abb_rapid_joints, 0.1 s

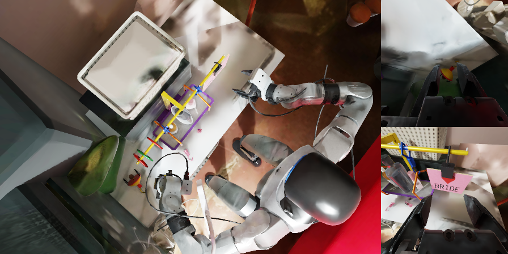R joints 0 -67 11 -38 75 23 -30, 298 -181 187, 86 16 -48, 18 -98 -1, 60. L joints -46 65 -49 8 44 -30 -67, 296 240 75, 22 16 -96, -52 85 2, 29. Camera 246 141 1170, 8 -11 -99, -78 -63 0
T_ROB_R: MoveAbsJ [0.3,-66.6,10.8,-38.3,74.9,22.8,-30.3], vmax, fine, tool0;
T_ROB_R: g_MoveTo 60.3;
T_ROB_L: MoveAbsJ [-46.4,65.3,-48.9,8.2,44.3,-30.4,-67.1], vmax, fine, tool0;
T_ROB_L: g_MoveTo 28.7;

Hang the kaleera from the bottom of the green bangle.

T_ROB_R: MoveAbsJ [19.9,-68.0,3.4,-39.5,61.7,8.8,-12.7], vmax, fine, tool0;
T_ROB_R: g_MoveTo 60.8;
T_ROB_L: MoveAbsJ [-51.1,65.1,-51.1,14.1,50.5,-38.4,-61.9], vmax, fine, tool0;
T_ROB_L: g_MoveTo 28.4;
